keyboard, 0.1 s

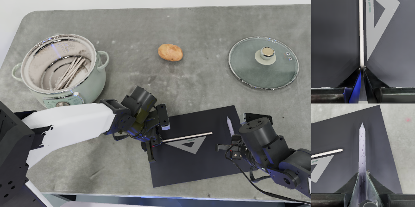R 177 651 238, -14 84 53, 98 19 -4, 9. L -35 704 272, 41 91 5, 15 -1 -99, 3. Camera 720, -6 87 49, 100 7 0

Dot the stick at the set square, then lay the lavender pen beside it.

R> d1 f10 s2 i3 q2 l2 x9 L> x3
